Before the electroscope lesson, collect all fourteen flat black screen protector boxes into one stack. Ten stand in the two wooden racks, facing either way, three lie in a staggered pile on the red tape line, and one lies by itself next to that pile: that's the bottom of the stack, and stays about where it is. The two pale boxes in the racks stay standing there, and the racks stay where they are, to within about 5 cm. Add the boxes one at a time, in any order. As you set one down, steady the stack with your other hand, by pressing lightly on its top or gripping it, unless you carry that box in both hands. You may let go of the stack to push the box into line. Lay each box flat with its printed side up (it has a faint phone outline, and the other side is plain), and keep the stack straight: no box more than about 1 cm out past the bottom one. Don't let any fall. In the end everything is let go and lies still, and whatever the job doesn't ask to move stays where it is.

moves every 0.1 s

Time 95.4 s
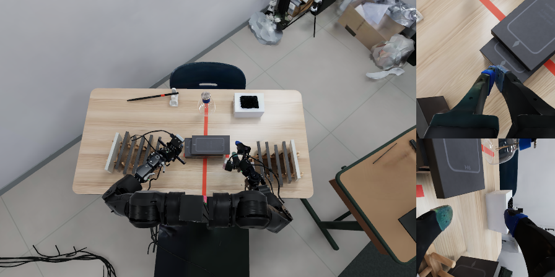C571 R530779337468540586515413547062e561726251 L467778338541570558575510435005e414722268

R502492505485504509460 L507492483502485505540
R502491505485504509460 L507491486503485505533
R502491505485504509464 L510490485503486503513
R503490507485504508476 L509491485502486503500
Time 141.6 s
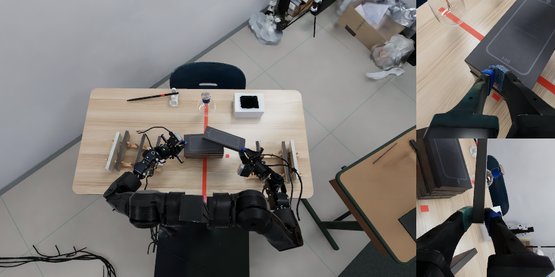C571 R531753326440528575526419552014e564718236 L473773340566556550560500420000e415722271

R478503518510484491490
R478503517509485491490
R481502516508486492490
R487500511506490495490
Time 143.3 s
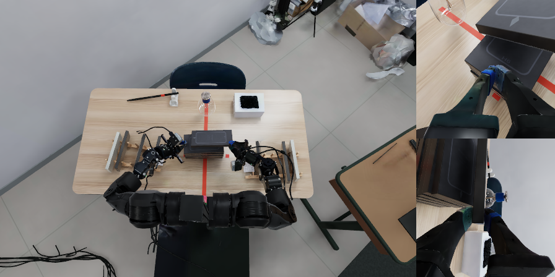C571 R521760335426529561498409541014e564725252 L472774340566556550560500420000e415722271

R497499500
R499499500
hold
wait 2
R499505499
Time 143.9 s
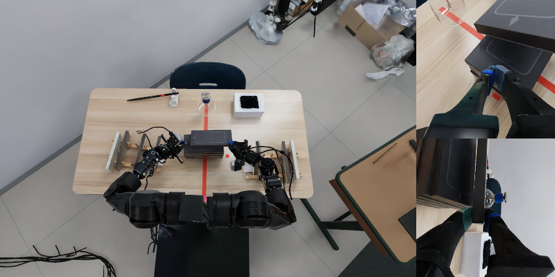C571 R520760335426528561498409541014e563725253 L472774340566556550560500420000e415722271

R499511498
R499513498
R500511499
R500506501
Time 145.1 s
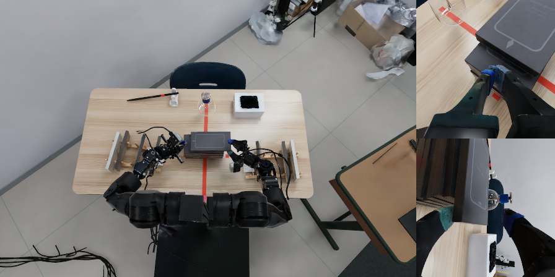C571 R520766335425527560499408540065e560727255 L472774340566556550560500420000e415722271

R502506504499500499518
R500506504500500500523
R500507504500500500515
R514505502499500499509
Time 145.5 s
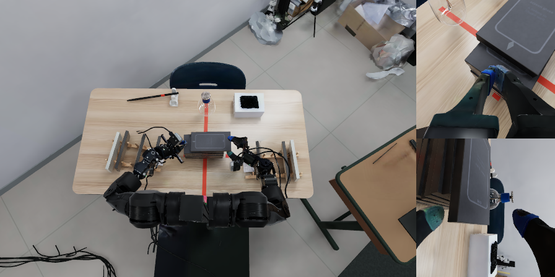C571 R520768336425526560500408540091e560728257 L472774340566556550560500420000e415722271

R528503502
R533502502 L501488500
R534501503500502498500 L502477500501500499500
R522491499496504500500 L494471500501496499500
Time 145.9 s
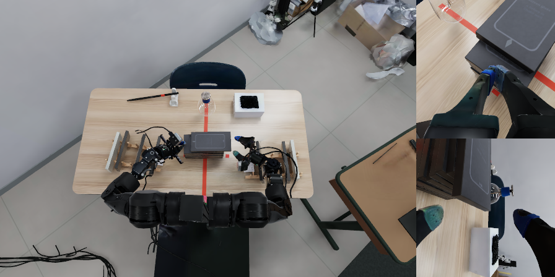C571 R528768336424526560502409541092e562727258 L471771339564559550561501421000e413721270

R514482497491506502500 L486469501502492499500
R508483494488508504500 L486479497501488502500
R506490493486510505500 L491487495500485505500
R505495492485511506460 L497490492499484504540
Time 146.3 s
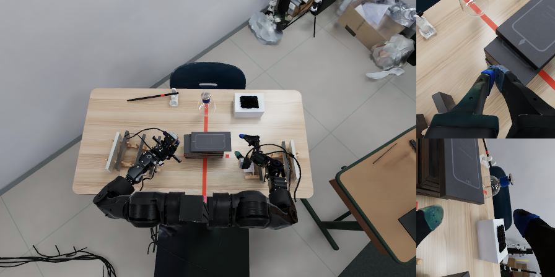C571 R530762335430529565516418554086e564724252 L464765339547563561576506435005e409717265

R506494494485511506460 L498490494500484504540
R506494494485510506460 L498491494500485504534
R506493494485510505460 L499490494500484504514
R505494493485510505460 L501488496501484503500
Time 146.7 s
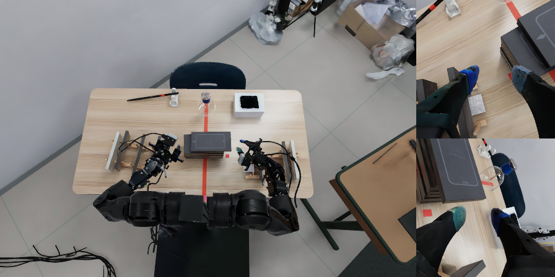C571 R532759334437536569534433566025e564723246 L458763337522568570589515457043e409718263

R504493493485510506468 L504487497501485503500
R503495494485510506484 L503489497501485503500
R500495496485510507500 L504489498501485502500
R498497500484509506500e505496501 L503488499502485503500e522522500
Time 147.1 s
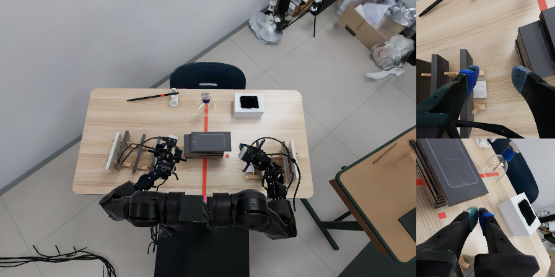C571 R533757333444544570552453571000e562724243 L454762334497570571595525479044e413722264

R497498505484508506500e509495509 L503488499502485503500e527524499
R496504508483505503500 L501491497501484501500
R494504513483505504500 L498494496500486501500
R491506517482504504500 L490496495498491500500
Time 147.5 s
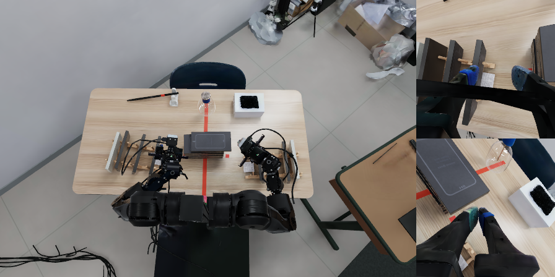C571 R531758337447556563563476574000e563725250 L451760331477570568595532499044e420728262

R488509519482503505500e503501537 L483499493496493498500
R490508521484503505500e507496538 L473501492496497498500e495496478
R496510519483503502500 L468501493496500498500e492493472
R501507514488503500500 L476503492496500497500
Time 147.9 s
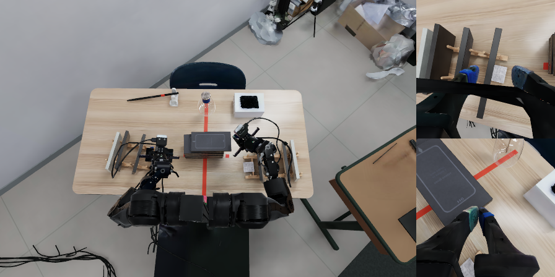C571 R527761344444565552567498574000e563725262 L440761328475575561595530502044e418726256

R501503507495501499500 L476504492496502497500
R500503500e511490505 L471502495497504496500
R501503498e515487503 L464502495496504497500e489484478
R507502499 L464504493495504497500e492485480
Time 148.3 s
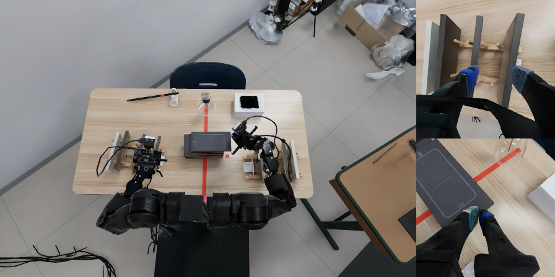C571 R525761345443566550567501574000e565723266 L428762326481580557596526495044e412720249

R506501500 L465505492496502495500
R505501499 L467505492495503496500
R504502499e511489502 L465503493496503497500
R503501499e513487503 L466503494496504496500
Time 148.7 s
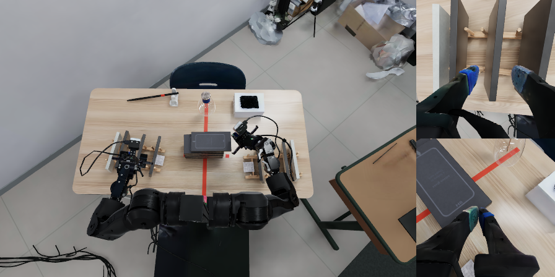C571 R526762345444566550567501574000e566722266 L414765323488585551597521488044e409714244

R503501500 L468502495497503496500
L480500498499501497500
L485499499500501497500
L488500500500503497500
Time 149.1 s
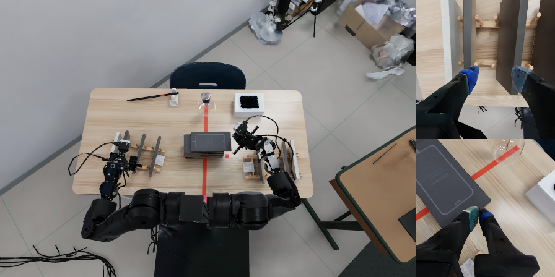C571 R526762345444567550567500574000e568720267 L404766320491588547597518484044e407710243

Re509489503 L485499501500501498500
Re510489503 L490498502500501497500
R502501500 L492497504501501497500
R500500500 L494497504502501497500
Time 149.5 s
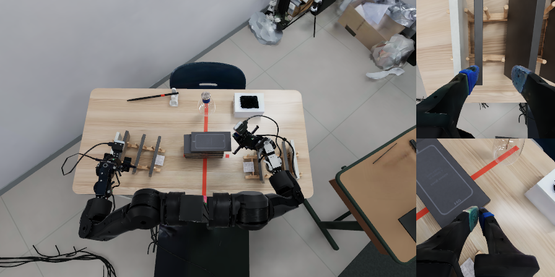C571 R526762345445567550567500574000e570718268 L399767319493590544597516483044e405708244

L496497504502501497500
L496497504502501497500
L496498504502501498500
Re506491503 L497497504502501498500
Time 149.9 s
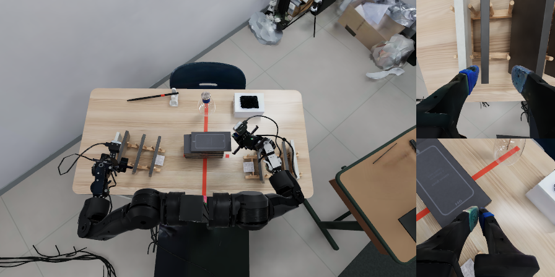C571 R526762345444566550567501574000e570718268 L396767318494590542597515481044e405707244

Re506492502 L501497505503501498500
R502501499 L503496506503500498500
L504497506503500498500
L504497506503500498500
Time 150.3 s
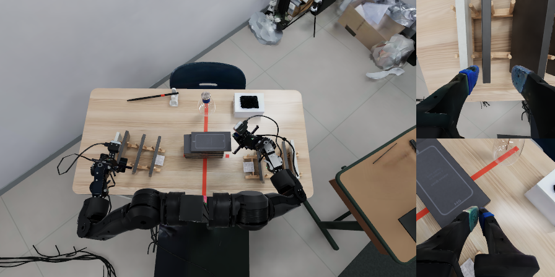C571 R526761345445566550567500574000e571716268 L396767318494590542597515481044e405707244

L504496506503500498500
L503497504502500498500
L502498503
L501499502
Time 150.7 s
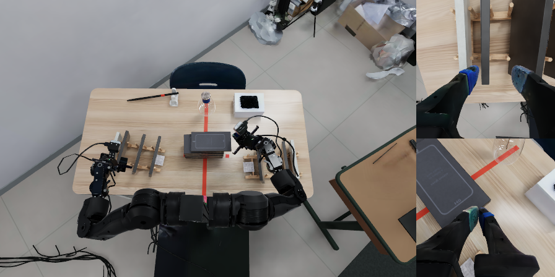C571 R526762345445567550567500574000e571716268 L396767319496590543597514481044e405707244

hold
hold
hold
R508512500 L493507494495499502500
R517525499 L486514488490498503500
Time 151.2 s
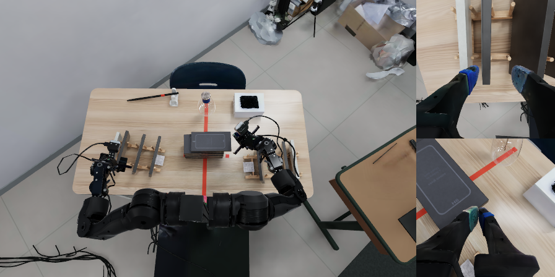C571 R529763346445566552567499574000e571716268 L395768318495591540597514482044e405707245

R514523498 L488511490492498503500
R502521496 L490511495496499503500
R492520498 L491518495496500503500
R482516497e494505506 L491524495496500502500
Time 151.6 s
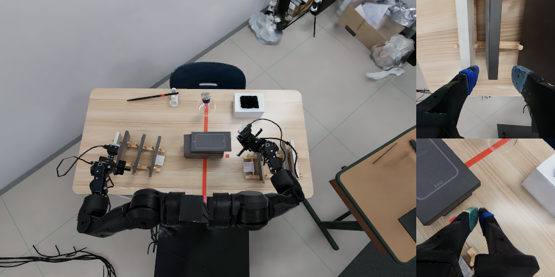C571 R532772345446567551568499573000e570717269 L391775315491594533597516482044e404707247

R474506497e496503505 L494523501
R471498499 L495513503500500500460
R472497499 L495505502500500500460
R475499498 L493500502501500500470
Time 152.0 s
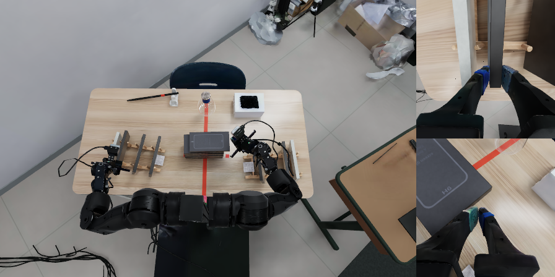C571 R524773345447567551569499573000e569718270 L389779315491594533597516481013e405709249

R477499497 L493500501500500500487
R483499497 L498486500500499500487
R487499498 L502471499500499500488
R490501498 L505463499
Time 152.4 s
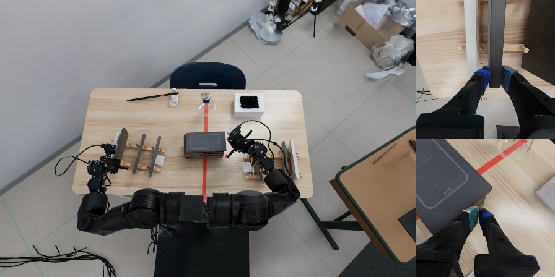C571 R521772345446567551568499573000e568719270 L389772316492594534597514483013e404707248

R492494498501499502500 L504464495
R494487497 L505466493
R497482497501499502500 L505466495
R493487495504500504500 L508467496500502502490
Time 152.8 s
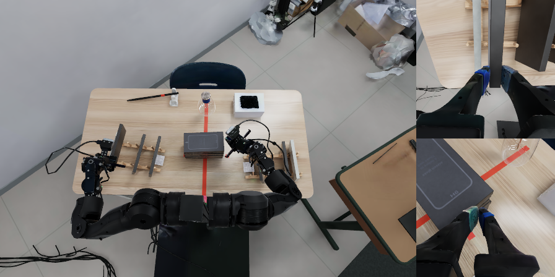C571 R518767344444564552568500574000e569719269 L391757315491594534597516482013e403702245

R484493491507500507500 L511466499501503503490
R484499489505500506500 L510477499
R490506492502500504500 L513487500504505504490
R492508496502500503500 L517490501506507507490
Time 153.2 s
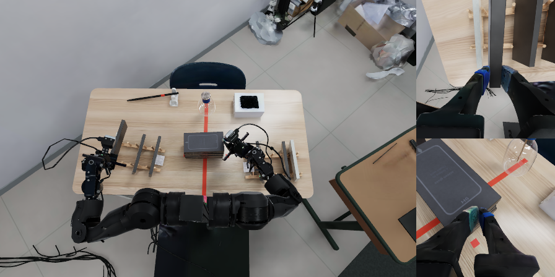C571 R515767342440557557568498573000e569719266 L396748316489592538595522477013e404703242

R494509497 L524496503509510508490
R494506497 L527503505511512509490
R495503499 L530508504511513509490
R495503498 L531508504510513508490e507501487
